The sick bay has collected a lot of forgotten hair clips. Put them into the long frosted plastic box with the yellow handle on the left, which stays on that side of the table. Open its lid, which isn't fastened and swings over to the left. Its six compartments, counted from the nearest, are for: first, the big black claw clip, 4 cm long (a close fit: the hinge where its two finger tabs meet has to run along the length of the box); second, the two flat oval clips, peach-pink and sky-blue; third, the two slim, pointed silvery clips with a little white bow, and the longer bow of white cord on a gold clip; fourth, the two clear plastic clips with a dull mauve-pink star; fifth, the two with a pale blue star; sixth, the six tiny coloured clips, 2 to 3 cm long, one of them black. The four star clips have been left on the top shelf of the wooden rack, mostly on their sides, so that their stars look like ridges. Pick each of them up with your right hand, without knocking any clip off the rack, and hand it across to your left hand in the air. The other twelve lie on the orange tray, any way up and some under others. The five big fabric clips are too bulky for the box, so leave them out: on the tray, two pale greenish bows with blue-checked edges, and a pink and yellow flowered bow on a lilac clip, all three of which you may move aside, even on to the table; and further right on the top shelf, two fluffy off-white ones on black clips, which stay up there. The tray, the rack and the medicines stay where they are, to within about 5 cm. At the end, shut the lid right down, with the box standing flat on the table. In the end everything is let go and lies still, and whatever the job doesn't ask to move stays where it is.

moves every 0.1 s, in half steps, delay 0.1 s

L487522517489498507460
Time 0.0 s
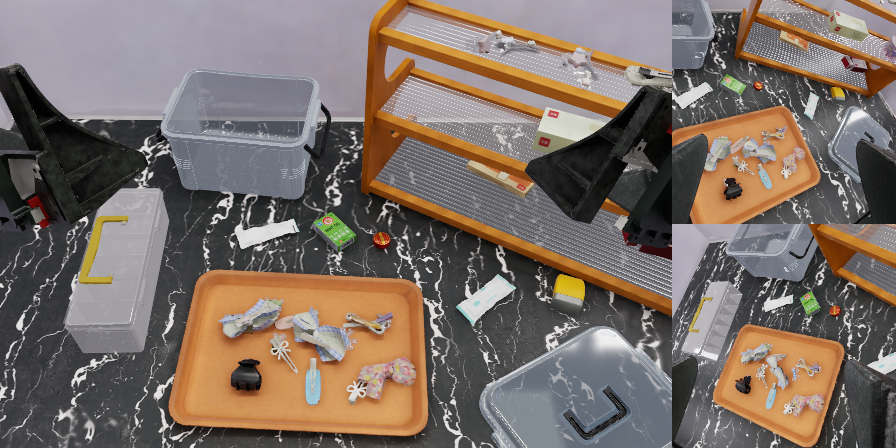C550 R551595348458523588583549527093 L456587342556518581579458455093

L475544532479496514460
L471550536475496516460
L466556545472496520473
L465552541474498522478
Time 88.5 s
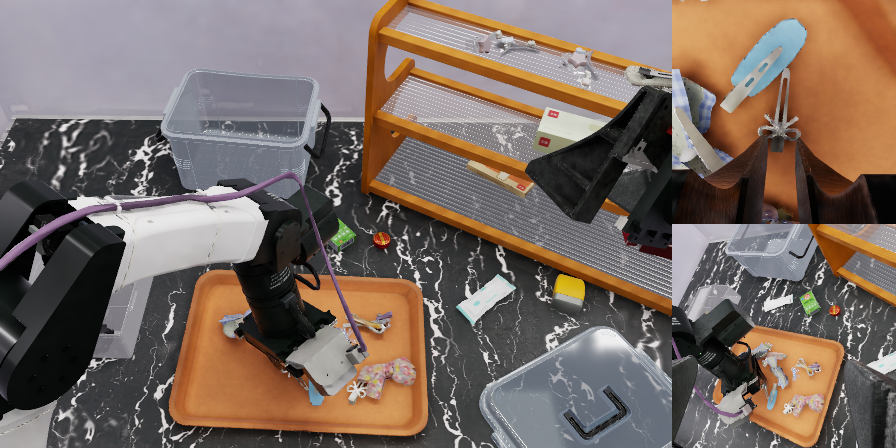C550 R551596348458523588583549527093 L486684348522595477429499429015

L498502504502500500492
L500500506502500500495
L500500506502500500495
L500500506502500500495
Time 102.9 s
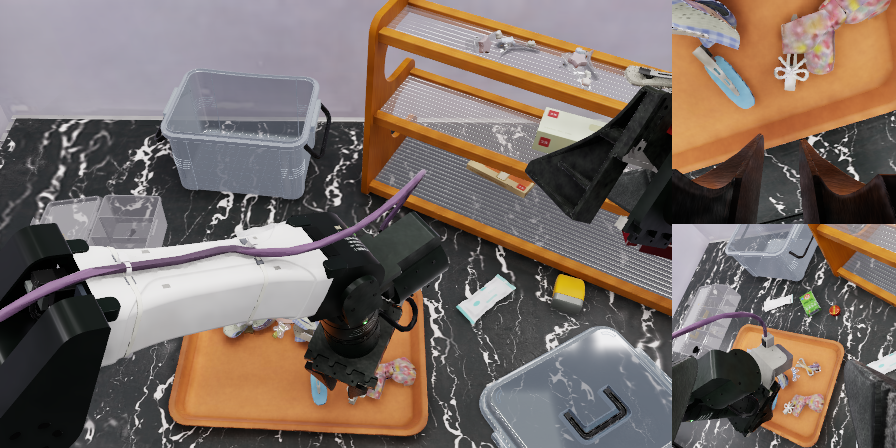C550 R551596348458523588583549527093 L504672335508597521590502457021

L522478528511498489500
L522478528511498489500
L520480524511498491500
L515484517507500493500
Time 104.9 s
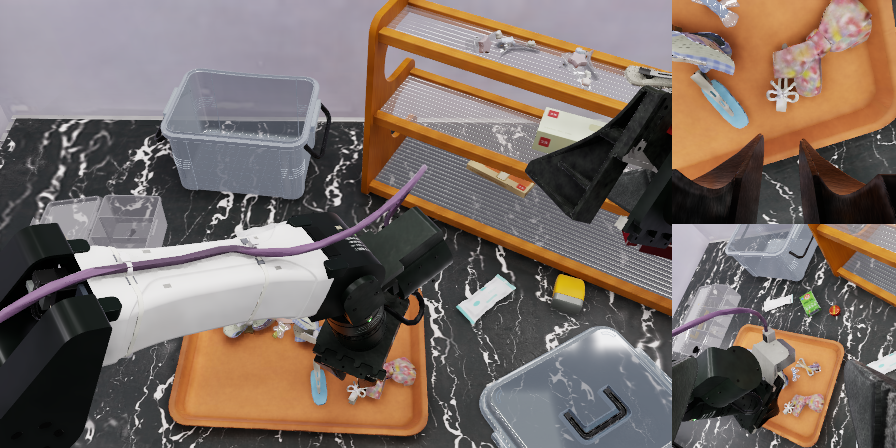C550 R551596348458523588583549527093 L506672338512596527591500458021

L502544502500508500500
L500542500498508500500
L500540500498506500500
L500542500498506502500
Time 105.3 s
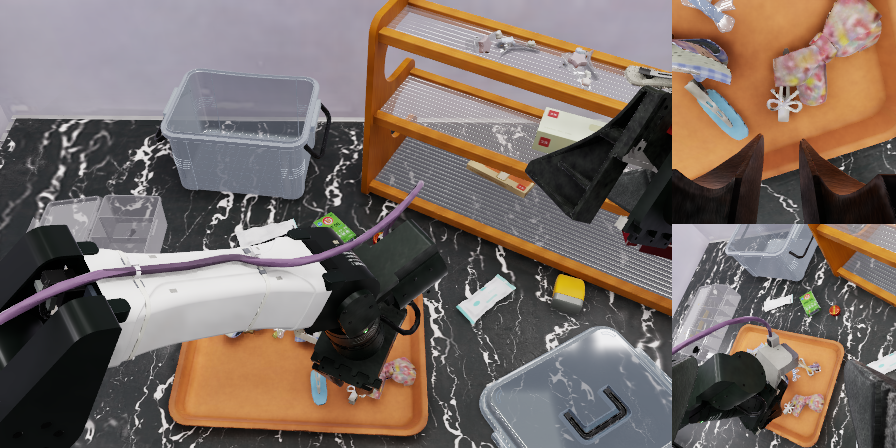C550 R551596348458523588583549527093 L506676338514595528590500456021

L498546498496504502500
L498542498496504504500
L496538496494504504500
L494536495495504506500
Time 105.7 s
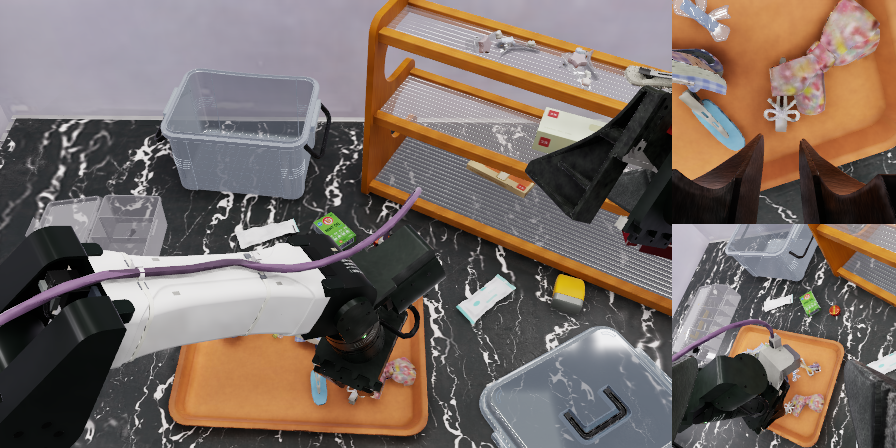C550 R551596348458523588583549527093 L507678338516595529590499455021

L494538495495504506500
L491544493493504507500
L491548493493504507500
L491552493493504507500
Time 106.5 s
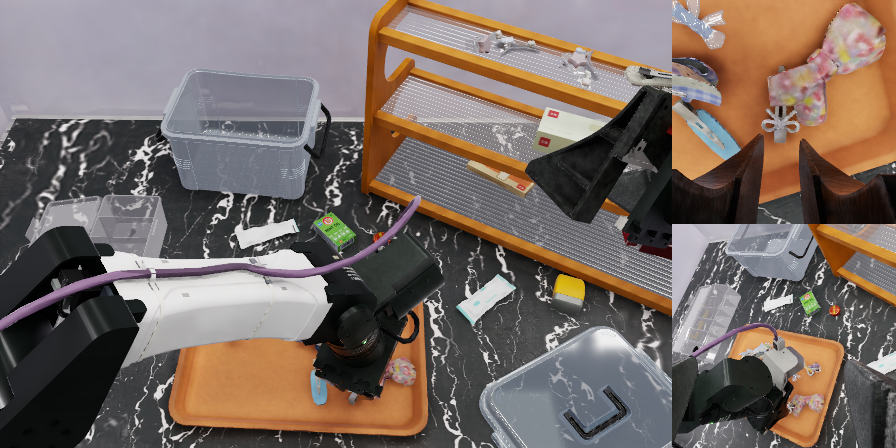C550 R551596348458523588583549527093 L507680338516594529590499455021

L491532493493504507489
L491532493493504507491
L491530493493504507492
L494520495494502504495
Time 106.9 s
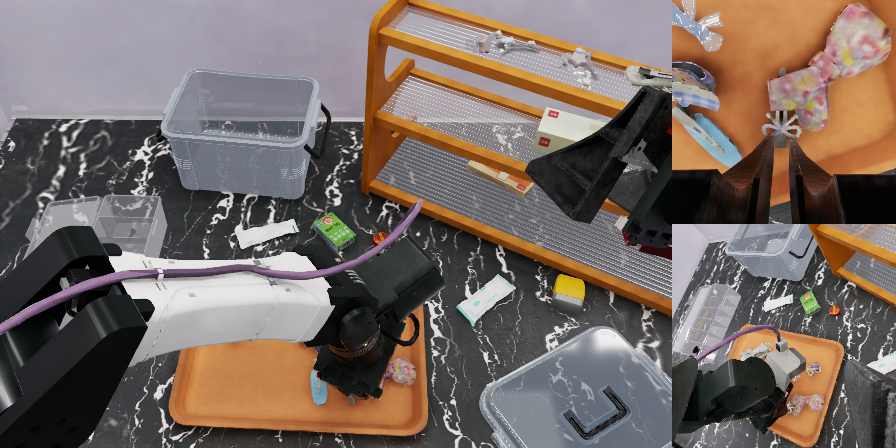C550 R551596348458523588583549527093 L507682338515595528589500454006

L494518495494500502495
L494518495
L490518495496500504500
L488518495496500506500
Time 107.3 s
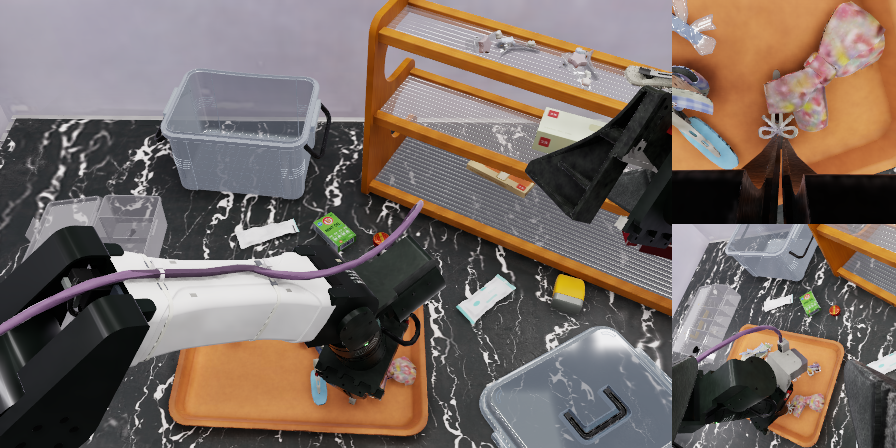C550 R551596348458523588583549527093 L508682338516595527589498454000

L488518495496500506500
L488516495496500506500
L488516495496500506500
L488516495496500506500
L488516495496500506500
L488516495496500506500
L488516495496498506500
L488516495496498506500
L488516495496498506500
L488516495496498506500
L488516495496498506500
L488516495496498506500
L488516495496500506500
L488516495496498506500
L487510493496498506520
L487502493496498506520
L485494491496498506518
L479488490497498508500
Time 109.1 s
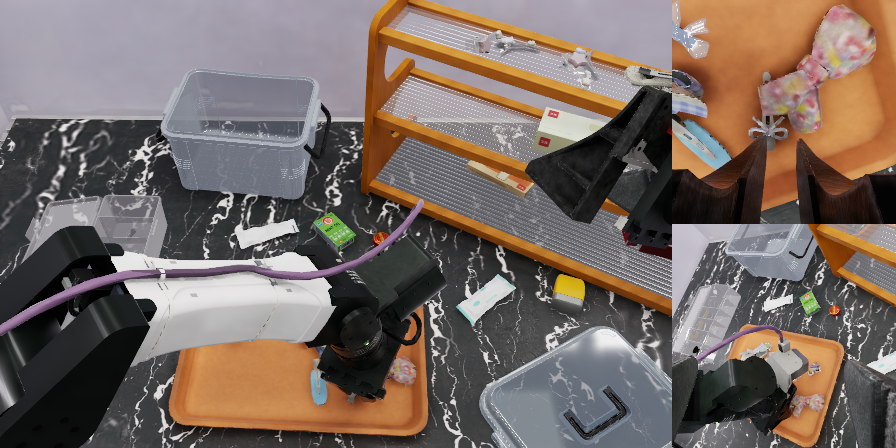C550 R551596348458523588583549527093 L509682338518595527588497453019

L479488490497498508500
L479488490497498508500
L479494488497498508500
L479500486497498508500
L481498487497498508500
L481498487497498508500
L481504487497498508500
L481508487499498508500
L481512487497498508500
L479516488497498508500
L481518489497498508500
L483518493497498508500
L483518493497498508500
L483518493497498508500
L483518493497498508494
L483518493497498508494
L483518493497498508490
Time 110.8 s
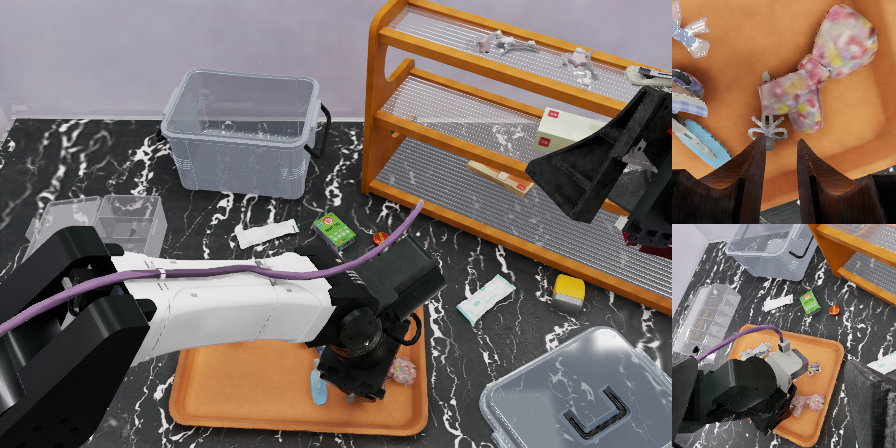C550 R551596348458523588583549527093 L508682338517595528588498453014

L487518491496498506492
L487516491496500506493
L491516491494500504495
L495516488494500502500
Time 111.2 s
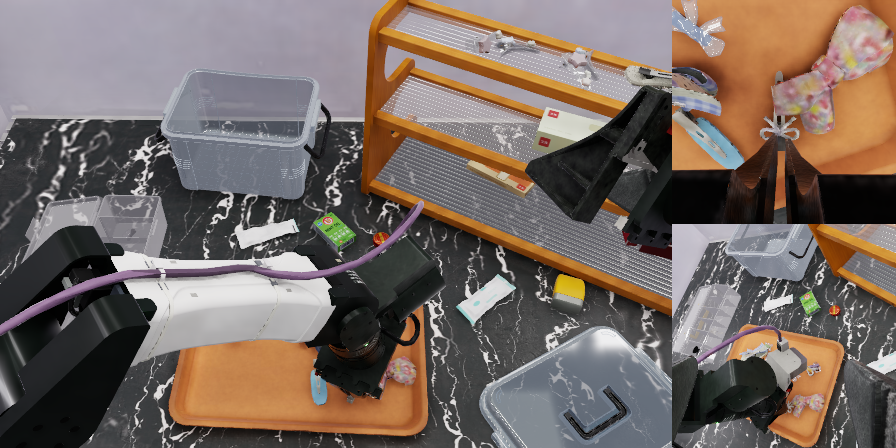C550 R551596348458523588583549527093 L507682339515595529589500454002

L495516488494500502500
L493516489494500502500
L493516489494500502500
L493516489494500502500
L493516489494500502500
L493516489494500502500
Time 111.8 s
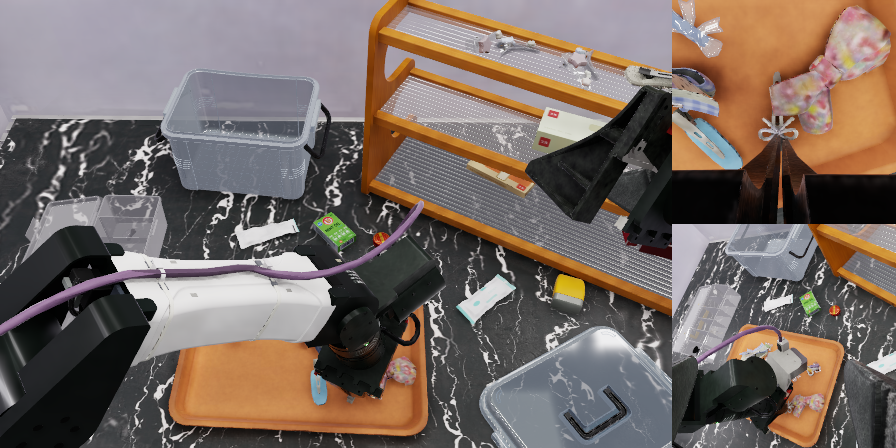C550 R551596348458523588583549527093 L507682339515595529589500454000

L493516489494500502500
L493516489494500504500
L493516489494500502500
L493516489494500502500
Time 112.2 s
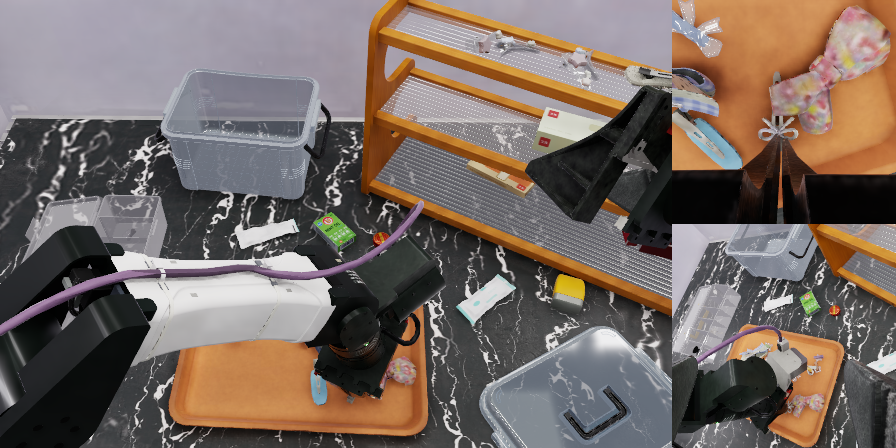C550 R551596348458523588583549527093 L507682339515595529589500454000

L493516489494500502500
L493516489494500502500
L493516489494500504500
L493516489494500504500
L493516489494500502500
L493516489494500502500
L493516489494500502500
L495504490494500504500
L496492494494500504500
L493490491494498502522
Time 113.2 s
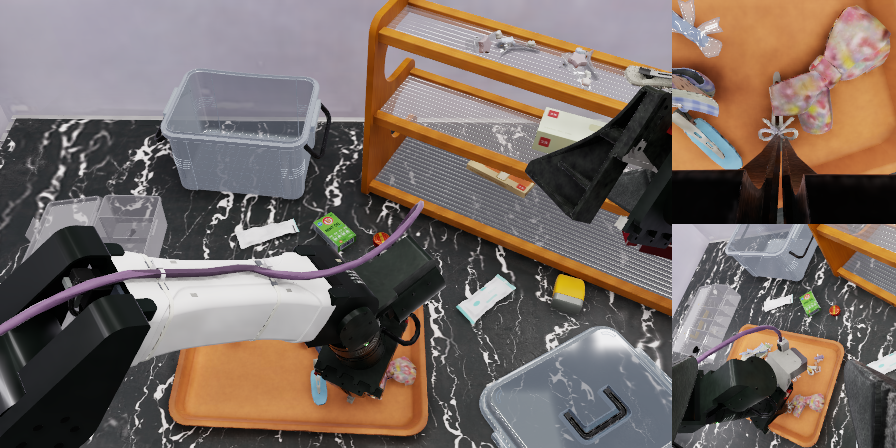C550 R551596348458523588583549527093 L507682339515595529589500454000

L489486487494498502522
L487486483494496502519
L484484481496494502500
L484484481496494500500
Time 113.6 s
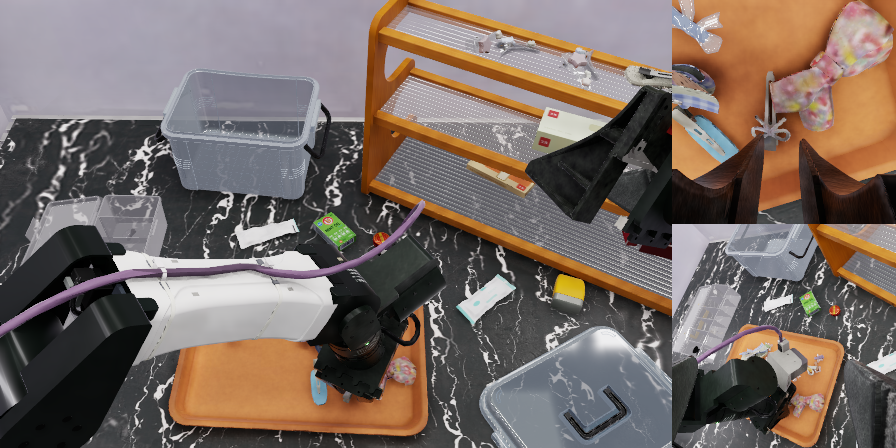C550 R551596348458523588583549527093 L507682338514595528589500454021

L487484483496494500500
L489490485
L491494487
L491500487
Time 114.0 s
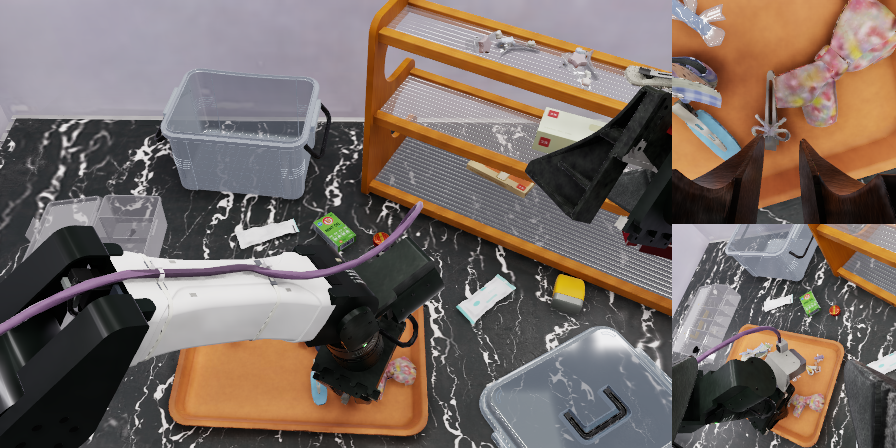C550 R551596348458523588583549527093 L506682338514595527589500454021

L491504487
L491510487
L491514487
L491514487
L491514487
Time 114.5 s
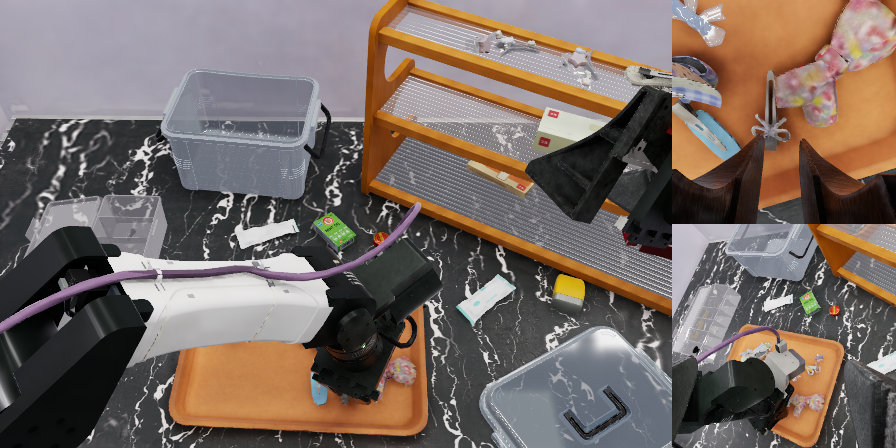C550 R551596348458523588583549527093 L506682338514595528589500454021

L491514487496496502500
L491514487496496502500
L493514491496496502500
L493514493496496502500
L496514494496496502500
L498514498496496502500
L498514498496496502500
L498514498496496502500
L498512496496496502500
L498512496496496502500
L498512496496496502500
L498512496496496502500
L498512496496496502500
L498512496496496502500
L498512496496496502500
L498512496496496502500
L498512496496496502500
L498512496496496502500
L498512496496496502500
L498512496496496502500
L498512496496496502500
L498502496496496502500
L498490496496496502500
L498480498496496502500
L498468498496496502500
L500458498
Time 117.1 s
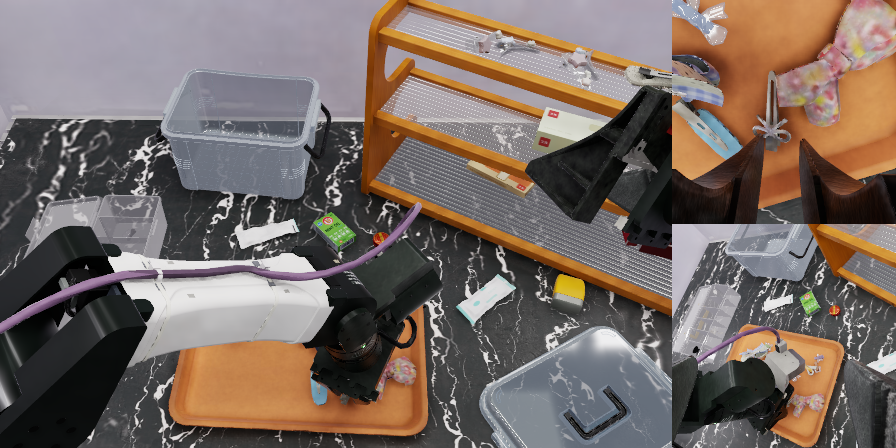C550 R551596348458523588583549527093 L505682337512596527589501455021

L506444504
L519444511503496492508
L523448514505496488508
L521458514505496488506
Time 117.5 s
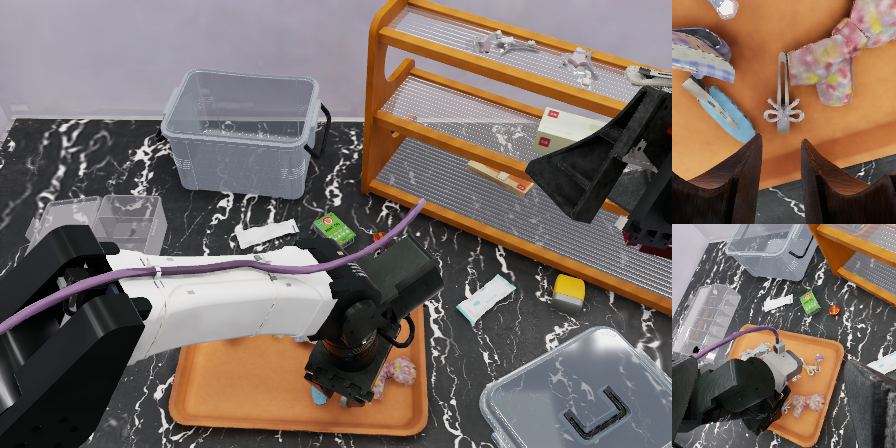C550 R551596348458523588583549527093 L503681336508597524589504454028

L521460514505496488500
L523460516507496487500
L525460516507496485500
L525462514507496485500
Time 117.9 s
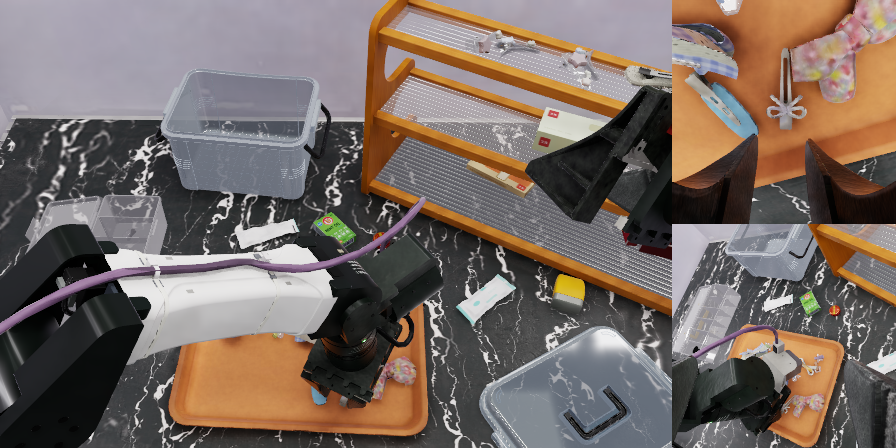C550 R551596348458523588583549527093 L503680336508597524589504455029

L519468511505496488500
L515474507503498490500
L510478505503500492500
L508486503
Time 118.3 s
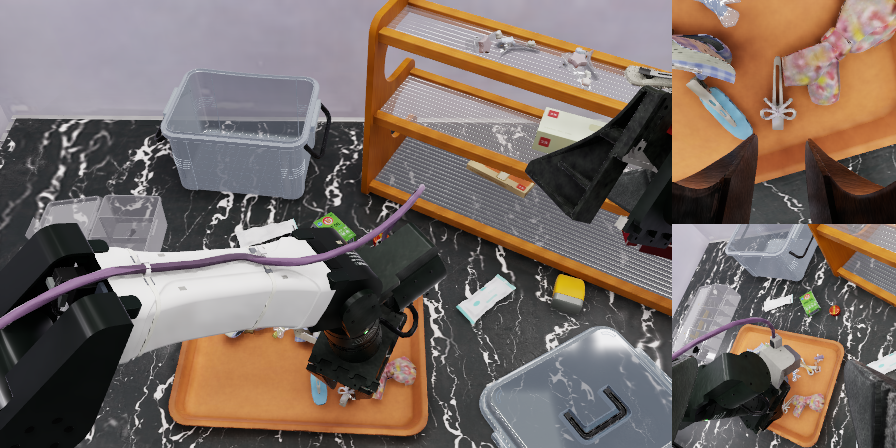C550 R551596348458523588583549527093 L505676337512596526590501456029

L504496502
hold
L502504500
L500504500
L500504500
L500504500
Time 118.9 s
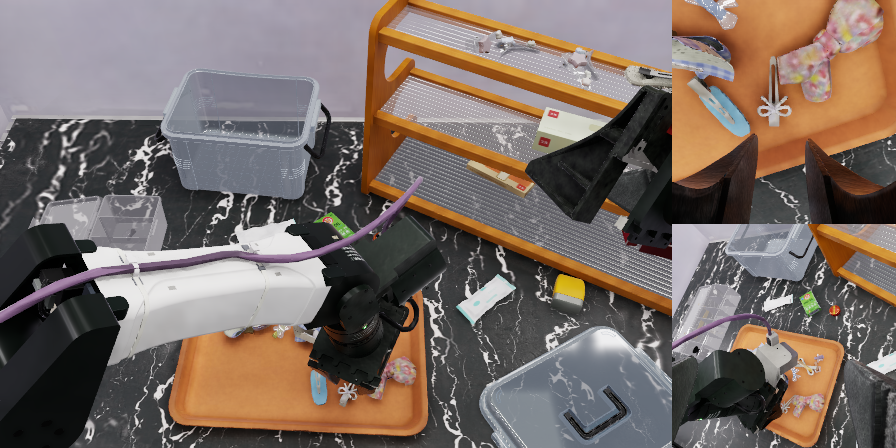C550 R551596348458523588583549527093 L506675338513596526590500456029

L500504500
L498504500
L498504498
L498504498
L492510495498500504494
L485514491496500504494
L479520488494502504495
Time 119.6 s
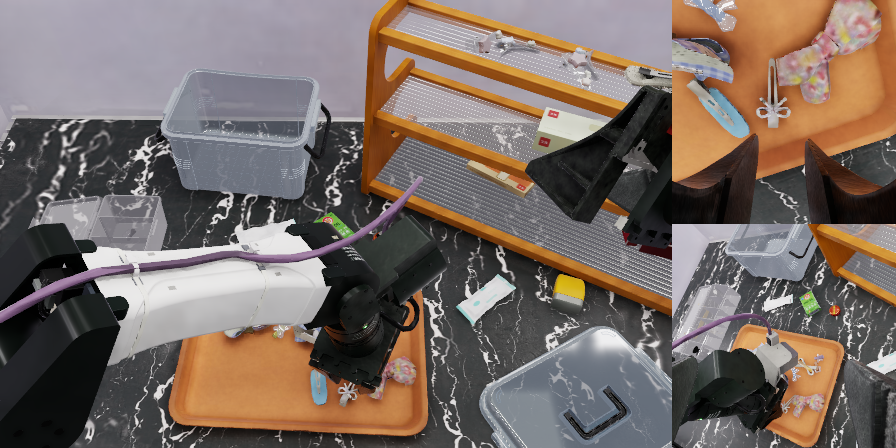C550 R551596348458523588583549527093 L506675338513596526590499456026

L471524484493502507500
L473522484493502507500
L479514490494502504500
L485506493
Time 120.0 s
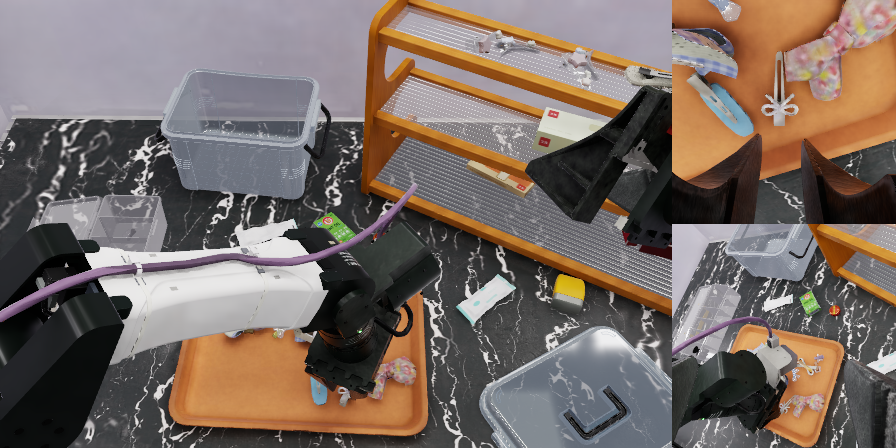C550 R551596348458523588583549527093 L504677337512596524590500457024

L487506493
L487516493
L487524493
L487530493
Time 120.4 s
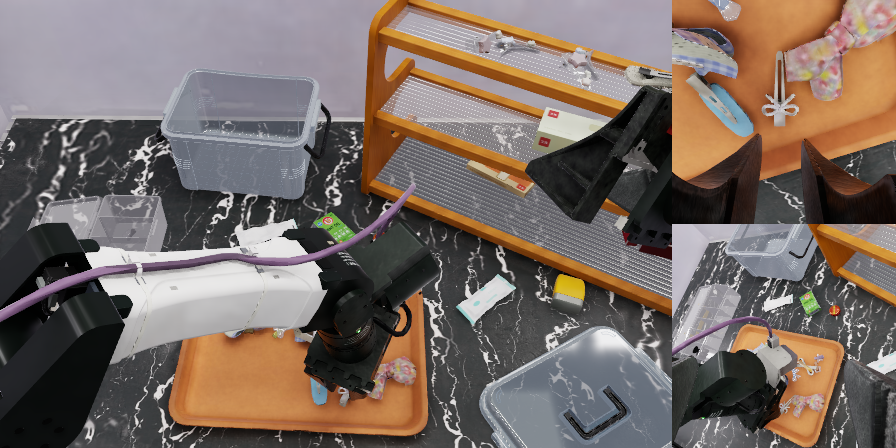C550 R551596348458523588583549527093 L504678336512596524590499457024

L492530497
L494528496
L494522496
L492520497
